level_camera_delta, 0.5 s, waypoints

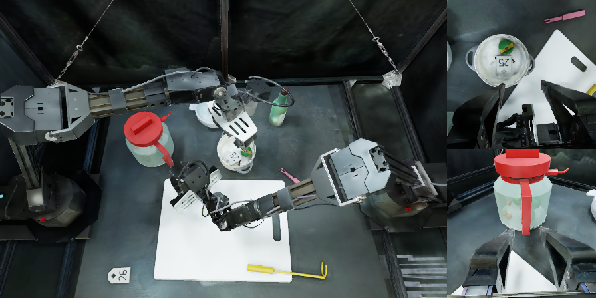R -137 736 298, -66 21 72, 74 0 68, 34. L 30 657 347, 24 97 -4, 58 -18 -80, 50. Camera 811, -1 90 44, 100 1 0

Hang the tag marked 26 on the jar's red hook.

R500500500 L463389437484490431501
